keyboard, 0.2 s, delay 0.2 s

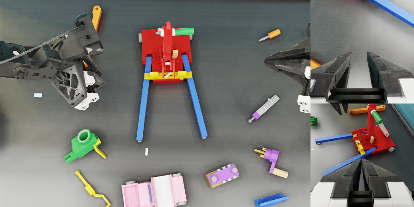R 192 567 234, -84 46 28, 32 0 95, 0. L -129 722 262, 54 83 13, 39 -11 -91, 20. Camera 780, -1 96 27, 100 1 0

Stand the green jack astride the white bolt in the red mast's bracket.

L> a12 r1 s21 k5 j2 x1
